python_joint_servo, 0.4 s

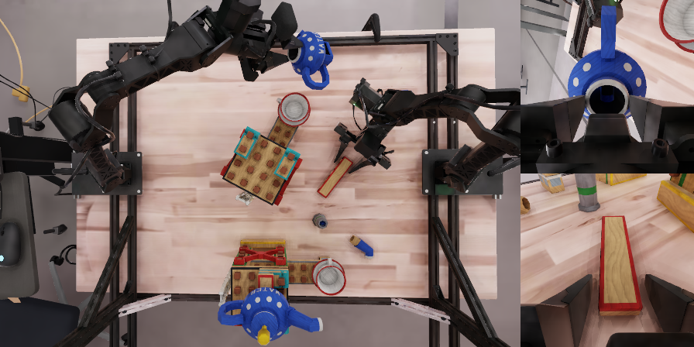R joints -39 110 35 -18 -62 -93, 24 -188 12, -70 54 -47, 61 79 -1, 47. L joints 37 117 93 -16 26 -85, 278 -32 180, 7 -81 -58, -31 53 -79, 46. Camera -2 8 850, 0 5 -100, 0 -100 -5
right.servo_j([-0.684, 1.916, 0.615, -0.322, -1.080, -1.623])
right.gripper.move(0.047)
left.servo_j([0.652, 2.045, 1.619, -0.278, 0.452, -1.480])
left.gripper.move(0.046)

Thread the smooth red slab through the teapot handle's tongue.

right.servo_j([-0.721, 2.014, 0.641, -0.363, -1.189, -1.747])
right.gripper.move(0.044)
left.gripper.move(0.031)
